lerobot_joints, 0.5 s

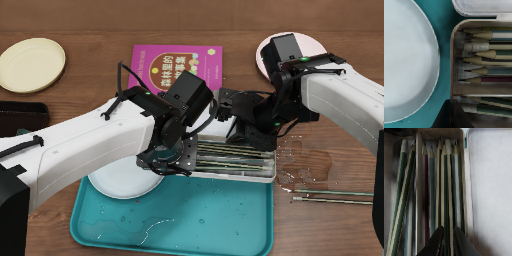R joints 16 110 78 -47 -31 -65, 354 -56 108, 2 54 -84, 100 -8 -4, 10. L joints -35 103 70 -47 -8 -31, 312 61 91, 23 1 -97, -6 -100 -2, 2. Camera 1 -14 729, 52 5 -85, 4 -100 -4
{"right_j1.pos": 15.9, "right_j2.pos": 110.0, "right_j3.pos": 77.9, "right_j4.pos": -46.8, "right_j5.pos": -31.1, "right_j6.pos": -65.3, "right_grip.pos": 10, "left_j1.pos": -35.2, "left_j2.pos": 102.8, "left_j3.pos": 70.2, "left_j4.pos": -46.7, "left_j5.pos": -8.3, "left_j6.pos": -30.7, "left_grip.pos": 2}

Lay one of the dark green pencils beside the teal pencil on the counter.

{"right_j1.pos": 17.2, "right_j2.pos": 110.5, "right_j3.pos": 77.1, "right_j4.pos": -45.1, "right_j5.pos": -31.8, "right_j6.pos": -63.7, "right_grip.pos": 9, "left_j1.pos": -35.2, "left_j2.pos": 102.8, "left_j3.pos": 70.2, "left_j4.pos": -46.7, "left_j5.pos": -8.3, "left_j6.pos": -30.7, "left_grip.pos": 0}
